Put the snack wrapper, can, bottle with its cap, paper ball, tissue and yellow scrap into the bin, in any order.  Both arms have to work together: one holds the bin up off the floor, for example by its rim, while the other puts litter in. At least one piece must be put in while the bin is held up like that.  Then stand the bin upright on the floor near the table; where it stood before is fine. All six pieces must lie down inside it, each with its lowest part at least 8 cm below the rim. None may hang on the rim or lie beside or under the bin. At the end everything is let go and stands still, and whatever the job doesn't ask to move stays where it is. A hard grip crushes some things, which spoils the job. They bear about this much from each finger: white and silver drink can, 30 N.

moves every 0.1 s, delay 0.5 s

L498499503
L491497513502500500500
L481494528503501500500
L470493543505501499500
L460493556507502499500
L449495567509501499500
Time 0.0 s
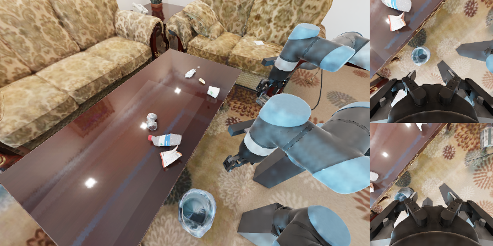C552 R604622393499600500596501527085 L551623301500600497595501530085

L438500576510502500500
L429507582510502500500
L421517585511503501500
L415527586511503501500
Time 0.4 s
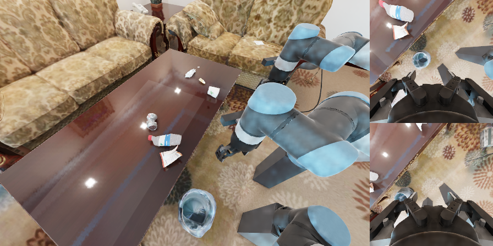C552 R604622393499600500596501527085 L543621312500600502596499529085

L411538583512504502500
L410548578512504502500
L411557570512504503500
L414564562511503503500
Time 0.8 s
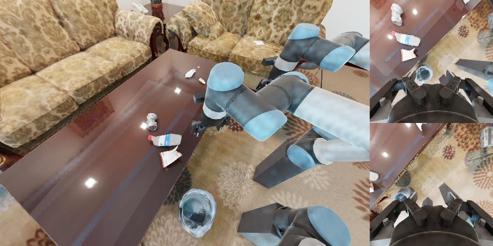C552 R604622393499600500596501527085 L521621339500599515596496526085

L420569552510503504500
L428570542509503504500
L437569532508504503500
L448564524507503503500
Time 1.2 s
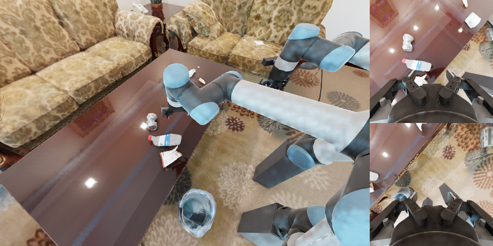C552 R604622393499600500596501527085 L489634370499595530598495521085

L459556516506503502500
L471544510504501502500
L482528504503501501500
L492515500
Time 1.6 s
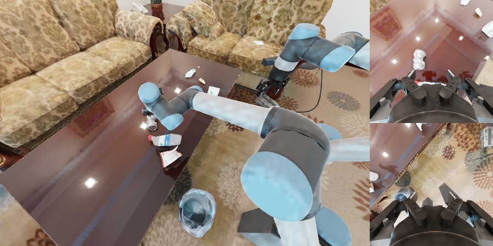C552 R604622393499600500596501527085 L461656389495590542599498516085

L498507498
L499504498
L499504498
L500504498
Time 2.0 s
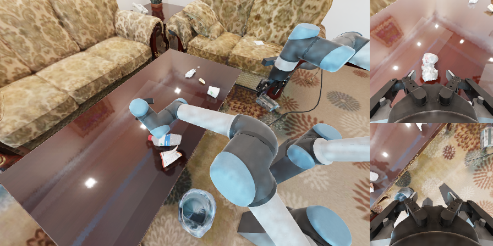C552 R604622393499600500596501527085 L447674395494587549599500513085

L500505498
L500504499
L500503499
hold
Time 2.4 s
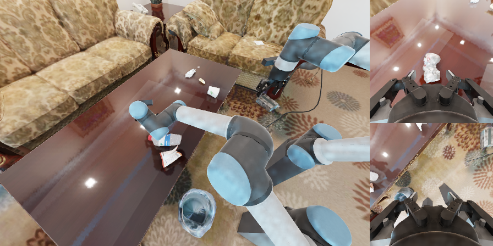C552 R604622393499600500596501527085 L446675396493586550599500513085

hold
hold
hold
L500504502
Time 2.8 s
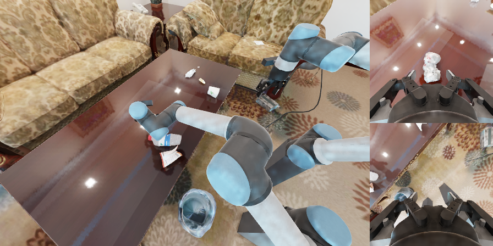C552 R604622393499600500596501527085 L446676395494586550599500513085

L500507504500501500500
L500510505500502500500
L501509507
L502509507499502500500
L502509508
L501509508500502500500
L501509509
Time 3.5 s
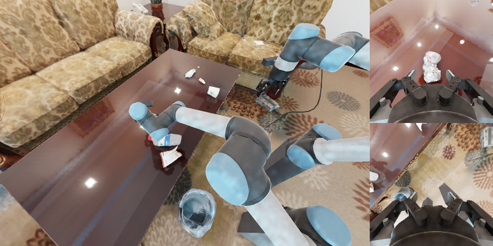C552 R604622393499600500596501527085 L446678396494587550599500512085

L501508509
L501507508
L500506507
L500506507
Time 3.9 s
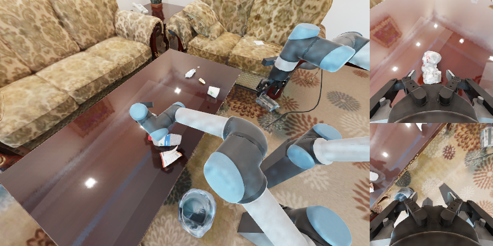C552 R604622393499600500596501527085 L446682397495587549599500510085

L500505507
L501505507
L501504506
L501504506
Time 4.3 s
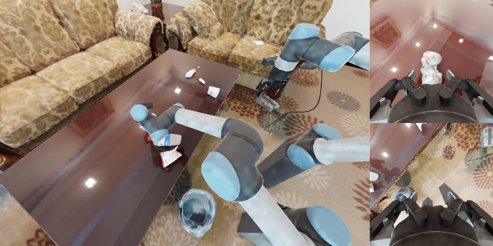C552 R604622393499600500596501527085 L446685399496587550600499510085

L500503506
L500502506
L500502505
L501502505
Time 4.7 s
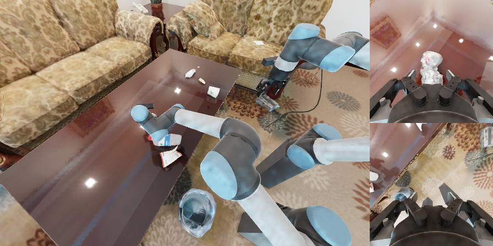C552 R604622393499600500596501527085 L446687400496587550600499509085

L501502505
L501501505
L501501505
L501501505
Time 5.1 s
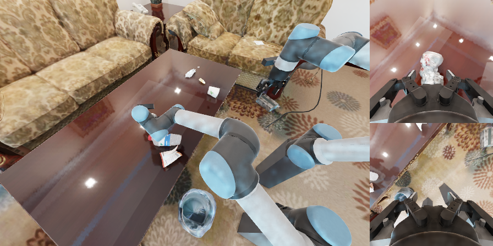C552 R604622393499600500596501527085 L446688401496587550600499509085

L501502505
L500502505
L500502505
L501501505
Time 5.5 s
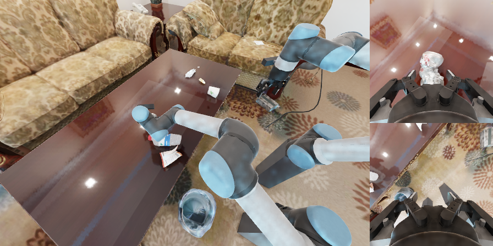C552 R604622393499600500596501527085 L446689402496587550600499509085

L501501505
L501501505
L501501504
L502501503
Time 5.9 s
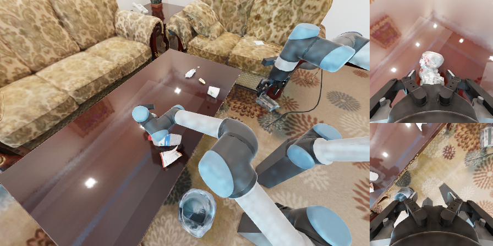C552 R604622393499600500596501527085 L446690402496587550600499509085

L501500503500501500483
L501500503500501500483
L501500503500501500484
L501500502
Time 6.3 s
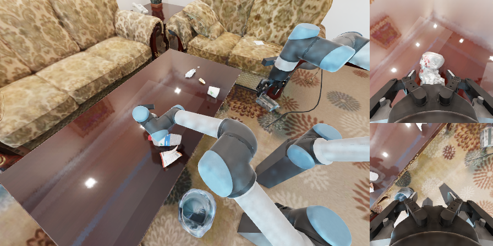C552 R604622393499600500596501527085 L446691403496587550600499509085

hold
hold
hold
hold
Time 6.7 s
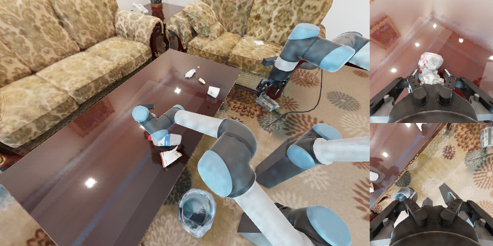C552 R604622393499600500596501527085 L446691403496587550600499509069

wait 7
L502488498
L503476496
L512463482
L519459468500499501500
L525457456
L524457454
L523457453
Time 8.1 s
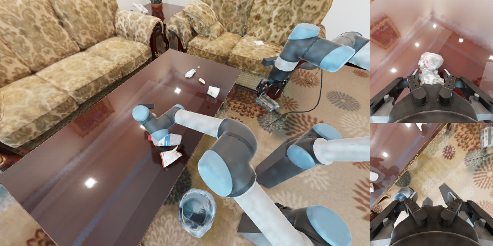C552 R604622393499600500596501527085 L446689403496587550600499508068

L523457452
L514470469
L505484485
L498494498
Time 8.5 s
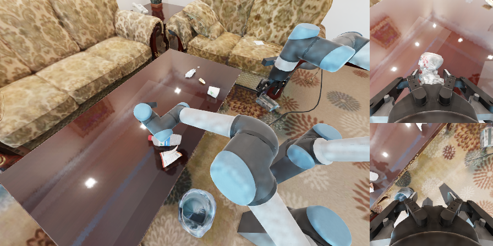C552 R604622393499600500596501527085 L453677393496587549600500509068

L499496498
L499496498
L499496498
L499496498
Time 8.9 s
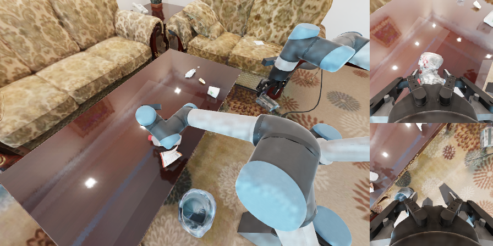C552 R604622393499600500596501527085 L461666379496587549600500509068

L499497499
L500498499
hold
hold
hold
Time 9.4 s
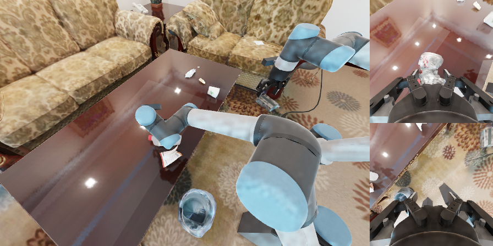C552 R604622393499600500596501527085 L460666379495587549600500509068

hold
L502500497499498499500
L508500488498495497500
L517501474497490495500
L527502460496485493500
L536503448495479491500
L544505439493476490500
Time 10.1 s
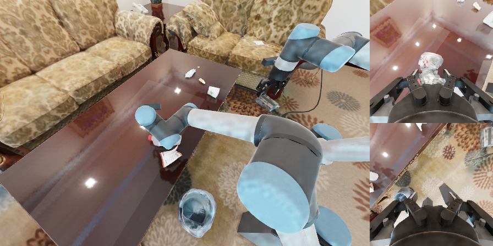C552 R604622393499600500596501527085 L460665378495587549600500509068

L551507431493473489500
L557510425493472490500
L560513422493471490500
L561515423493472492500
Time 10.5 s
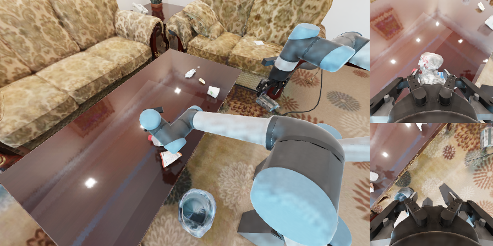C552 R604622393499600500596501527085 L467665369495589545597494523068

L559517427493474492500
L555517433494476494500
L548516443495480495500
L537513456496484497500
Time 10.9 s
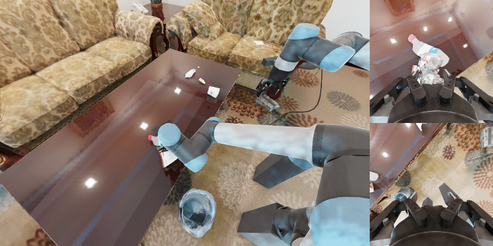C552 R604622393499600500596501527085 L486668344493593536583485554068

L523509473498490498500
L510504488499495499500
L502502497
hold
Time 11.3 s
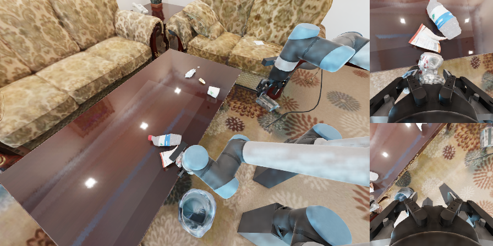C552 R604622393499600500596501527085 L507674318493596526560484578068

hold
hold
L500507498499499500500
L499523494498493499500
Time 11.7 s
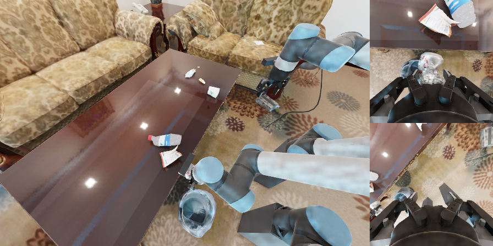C552 R604622393499600500596501527085 L515677309492597522550484585068

L500546486496486498500
L503567478495478496500
L508580469494473496500
L515585461493469496500
L522583453492467497500
L528575449493467498500
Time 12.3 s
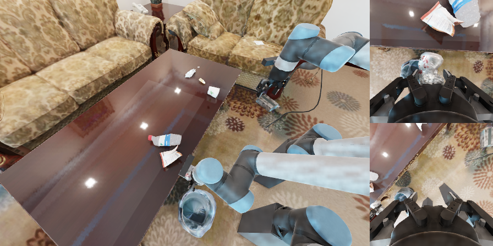C552 R604622393499600500596501527085 L514681308491597521545485588068

L531563450494469499500
L530549455494474500500
L525535463495480500500
L517521475497487500500
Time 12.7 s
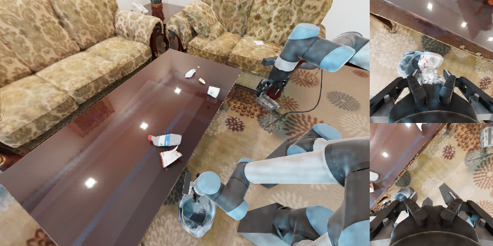C552 R604622393499600500596501527085 L517708297490599510513491599068

L509510488499494500500
L504503496
L502502499
L502502499
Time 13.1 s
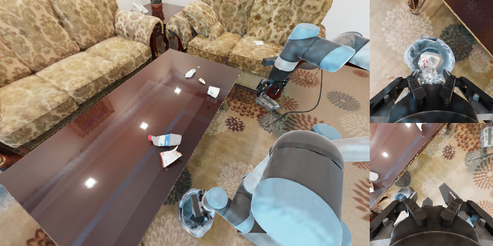C552 R604622393499600500596501527085 L527729280489599499477498597068

L501502499
hold
hold
hold
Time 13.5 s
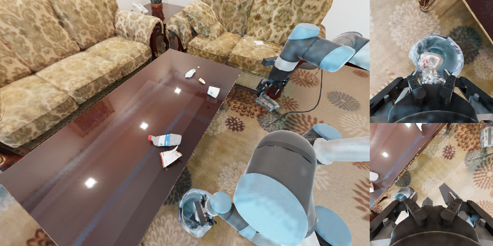C552 R604622393499600500596501527085 L530733276488599497469499595068

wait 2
L498504502
L492516505499500499500
L483535510498500499500
L477555512497499498500
L476573512497499498500
L479586510497499497500
L484596505496500497500
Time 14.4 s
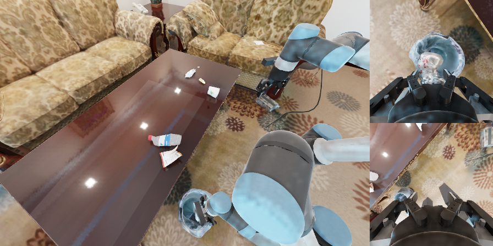C552 R604622393499600500596501527085 L530734276489599496469500595068

L492598499496500497500
L499595494496500497500
L505584491497499498500
L507567490
